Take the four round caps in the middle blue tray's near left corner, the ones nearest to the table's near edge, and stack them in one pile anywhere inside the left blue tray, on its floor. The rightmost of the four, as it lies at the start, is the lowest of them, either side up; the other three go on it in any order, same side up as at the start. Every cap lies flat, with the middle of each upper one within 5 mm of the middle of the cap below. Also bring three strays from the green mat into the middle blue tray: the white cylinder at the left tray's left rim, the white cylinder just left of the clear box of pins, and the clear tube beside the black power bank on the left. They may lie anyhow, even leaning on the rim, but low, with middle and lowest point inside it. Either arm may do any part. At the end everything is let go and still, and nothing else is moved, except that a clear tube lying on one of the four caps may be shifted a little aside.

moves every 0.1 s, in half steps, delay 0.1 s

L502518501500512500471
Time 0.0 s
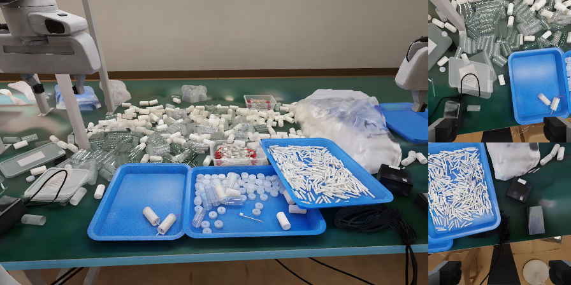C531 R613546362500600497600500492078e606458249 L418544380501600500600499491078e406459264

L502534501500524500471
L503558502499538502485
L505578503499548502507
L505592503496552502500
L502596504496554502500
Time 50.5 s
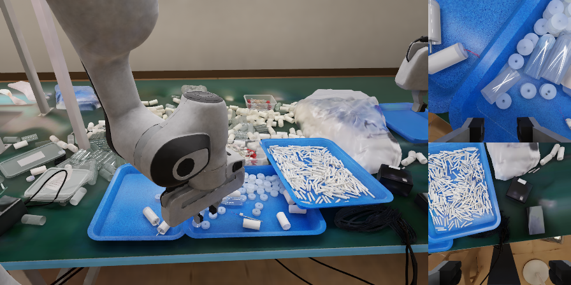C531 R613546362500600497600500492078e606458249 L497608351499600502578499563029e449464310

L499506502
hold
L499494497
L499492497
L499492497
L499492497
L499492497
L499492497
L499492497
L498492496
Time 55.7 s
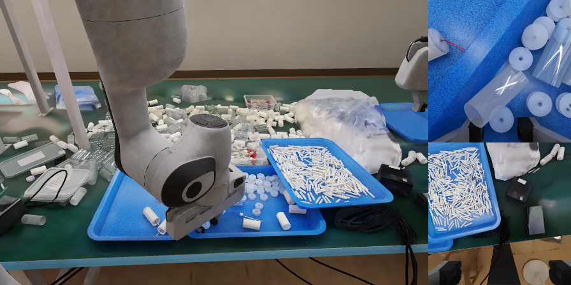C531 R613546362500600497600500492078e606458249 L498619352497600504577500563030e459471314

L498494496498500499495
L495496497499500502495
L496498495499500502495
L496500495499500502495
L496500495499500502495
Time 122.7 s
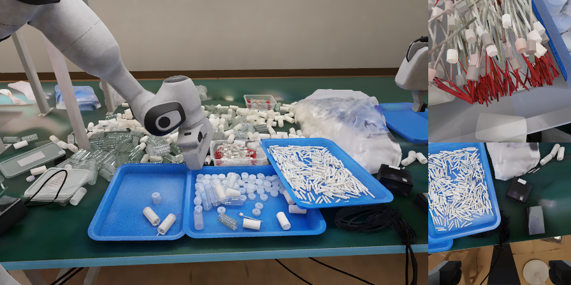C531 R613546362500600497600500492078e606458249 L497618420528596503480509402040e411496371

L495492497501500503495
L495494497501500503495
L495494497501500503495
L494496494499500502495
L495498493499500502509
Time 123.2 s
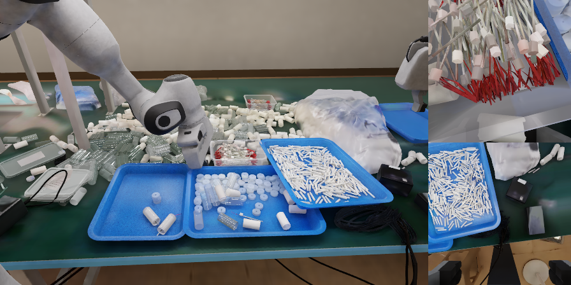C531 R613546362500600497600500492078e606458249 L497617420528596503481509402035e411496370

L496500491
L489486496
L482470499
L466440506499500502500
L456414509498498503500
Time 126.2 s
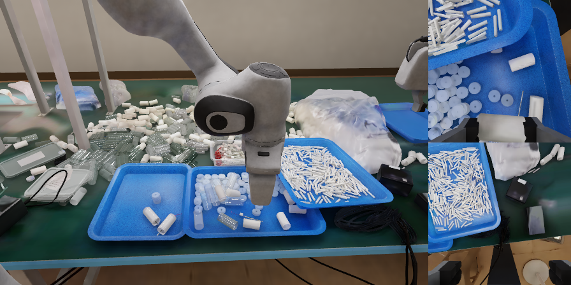C531 R613546362500600497600500492078e606458249 L530599364504599510486510402035e440474344

L543578481497500505500
L535570495494500503500
L530566501493500500500
L526560506494500499500
L525554505
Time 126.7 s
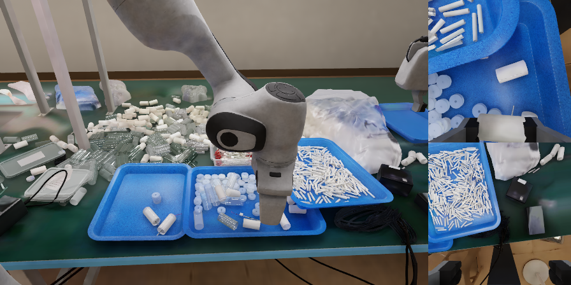C531 R613546362500600497600500492078e606458249 L533606360500599511486511402035e446478345

L527550502495500497500
L528546500495502497500
L529544498493502496500
L529544498493502496500
L529544498494502494500
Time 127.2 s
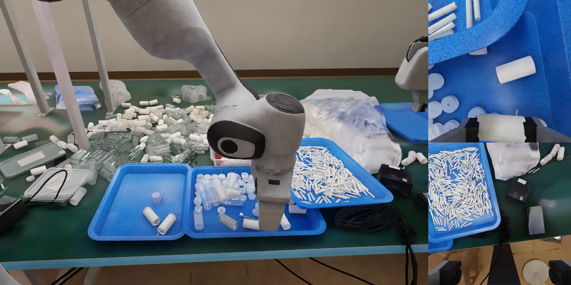C531 R613546362500600497600500492078e606458249 L532611361499599511486511402035e448481347

L528542500494502494500
L529536498494502494500
L529530498494502494500
L529526498494502494500
L526524499494502494500
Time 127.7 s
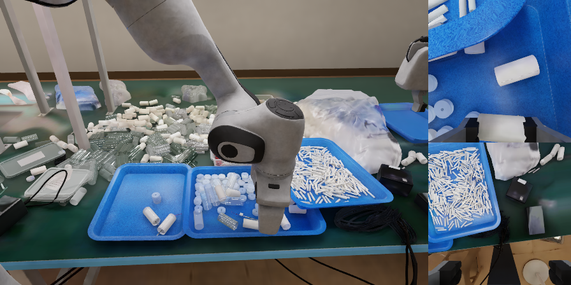C531 R613546362500600497600500492078e606458249 L532614361499599511486511402035e450483348

L526524499494502494500
L522524499495500497500
L515522497
L508514498
L504506498
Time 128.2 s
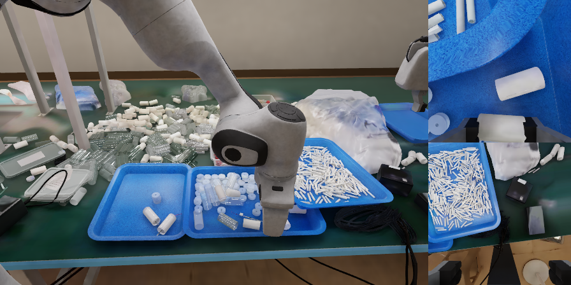C531 R613546362500600497600500492078e606458249 L536617361501600509486509401035e451486349

hold
L497492501
L497490501
L496492500
L496492500
L496492500
L496492500
L496492500
L496492500
L494494499
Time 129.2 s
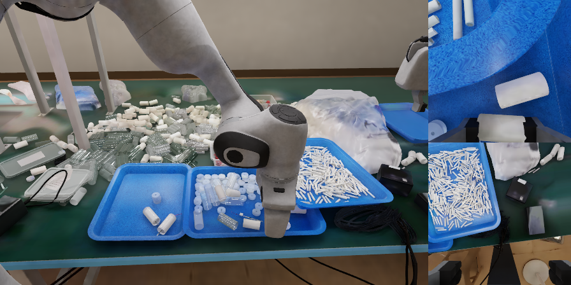C531 R613546362500600497600500492078e606458249 L536617361501600509486509401035e452487350

L493498496
L493500496
L493500496
L495500497
hold
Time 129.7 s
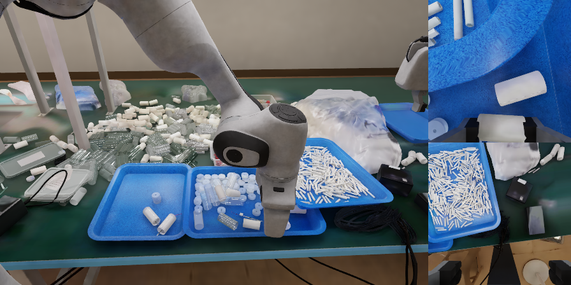C531 R613546362500600497600500492078e606458249 L536617361501600509486509401035e451487350

hold
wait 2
L499500502498500499514
L499498502498500499513
L499482502498500499508
L499464502
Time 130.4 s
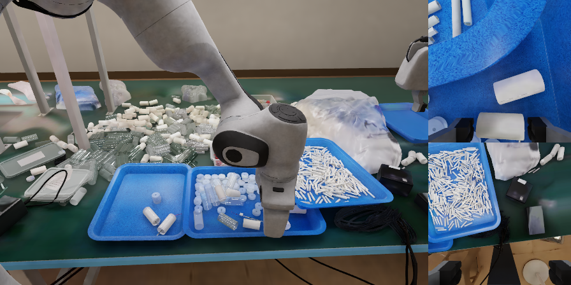C531 R613546362500600497600500492078e606458249 L536617361501600509486509401049e451486349

L498434499
L497410498
L486384508
L475370520
L451380545
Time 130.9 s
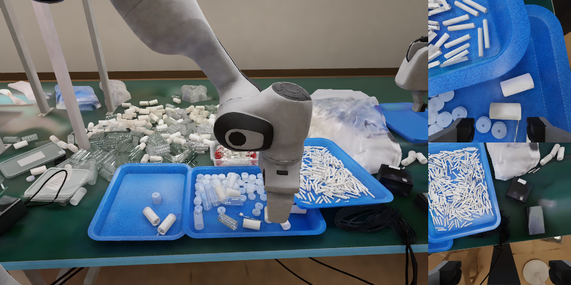C531 R613546362500600497600500492078e606458249 L537604362502600509485509402047e446480347

L430398568
L423430578
L427456573
L441476558
L457484542
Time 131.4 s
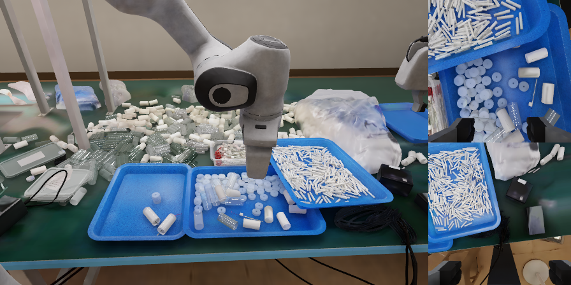C531 R613546362500600497600500492078e606458249 L525588375501599511485511402047e434469341

L470486531
L479484525
L483484520e487490490
L490484513
L491486511
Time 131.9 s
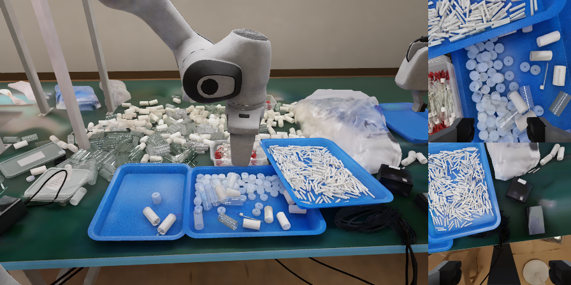C531 R613546362500600497600500492078e606458249 L519587382500600510485510402047e430468342

L491488511
L489490515
L487490518
L487490518
L491492516
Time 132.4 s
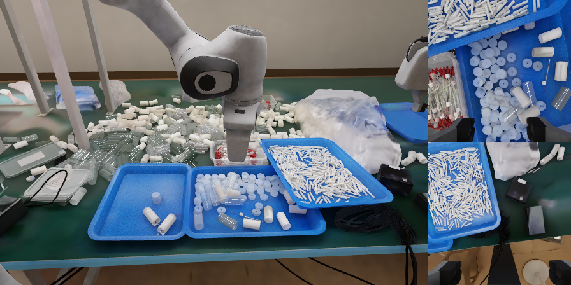C531 R613546362500600497600500492078e606458249 L517585384500600510485510402047e429467341

L495494509
L500494504
L502494501
L502494501
L502494501
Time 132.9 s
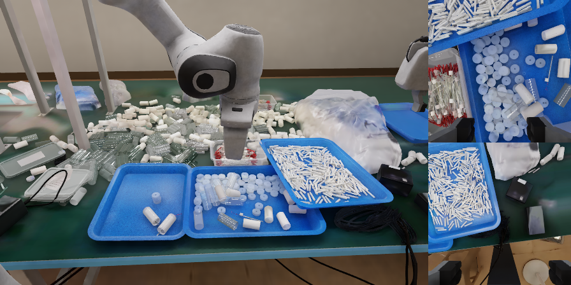C531 R613546362500600497600500492078e606458249 L516585386500600510485510402047e428467341

L502494501
L502496501
hold
hold
hold
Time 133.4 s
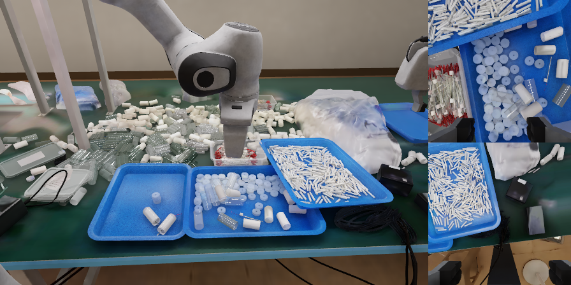C531 R613546362500600497600500492078e606458249 L516584386501600509486509401047e428466340

hold
hold
hold
hold
hold
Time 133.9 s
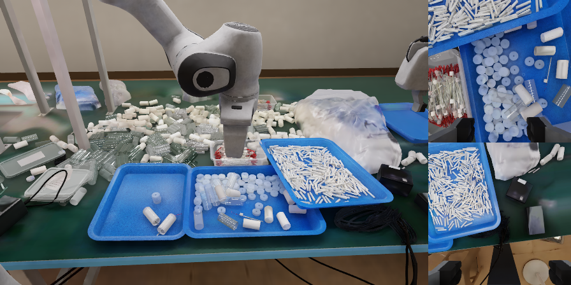C531 R613546362500600497600500492078e606458249 L516584386501600509486509401047e428466340

hold
hold
hold
hold
hold
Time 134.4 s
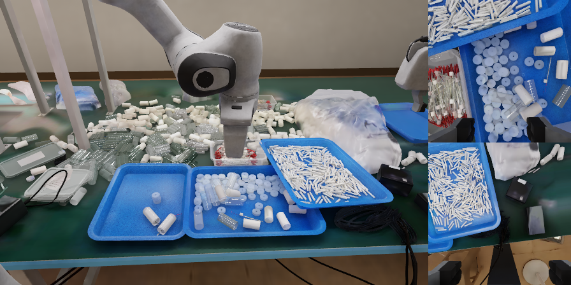C531 R613546362500600497600500492078e606458249 L516584386502600509486509401047e428466340

hold
hold
hold
hold
hold
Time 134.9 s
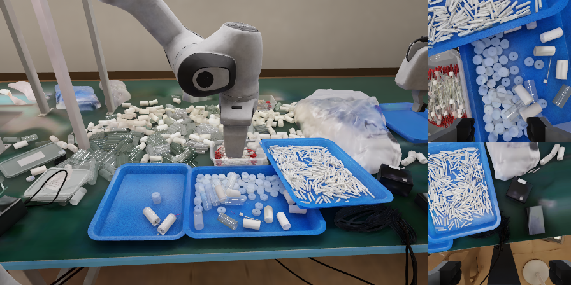C531 R613546362500600497600500492078e606458249 L516584386502600509486509401047e428466340

done
